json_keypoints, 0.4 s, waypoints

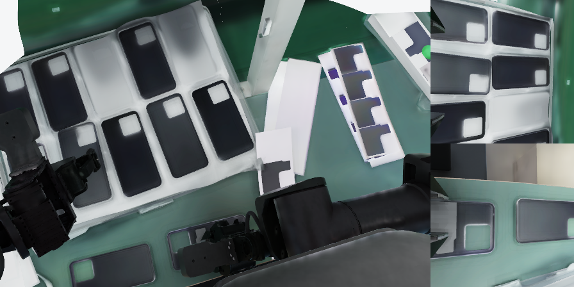R 157 57 34, 2 45 -89, 100 -4 0, 38. L 373 264 169, 49 5 -87, 9 -100 0, 88. Camera 183 42 865, 22 -6 -97, -27 -96 0
{"right": {"points": [154.3, 2.3, 141.3, 127.7, 57.8, 34.4, 185.4, 55.5, 34.4]}, "left": {"points": [314.0, 258.9, 272.9, 378.2, 210.5, 168.6, 367.9, 318.3, 168.5]}}

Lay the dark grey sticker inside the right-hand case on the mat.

{"right": {"points": [155.6, 2.6, 140.9, 131.7, 58.3, 34.0, 185.3, 56.3, 34.4]}, "left": {"points": [313.9, 259.0, 272.8, 378.1, 210.6, 168.6, 367.9, 318.3, 168.5]}}
